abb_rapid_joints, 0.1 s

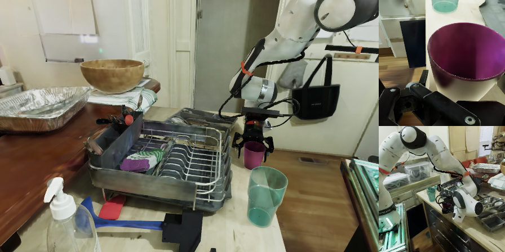R joints -3 47 -27 -112 58 90 10, 432 -50 30, -17 86 -49, 98 19 0, 84. Camera 385 621 465, 37 -82 -44, -91 -42 3
MoveAbsJ [-3.0,47.2,-27.5,-111.6,57.9,89.8,9.6], vmax, fine, tool0;
g_MoveTo 84.3;

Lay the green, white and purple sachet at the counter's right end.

MoveAbsJ [-2.8,46.7,-27.7,-112.1,57.9,89.7,9.6], vmax, fine, tool0;
g_MoveTo 84.1;
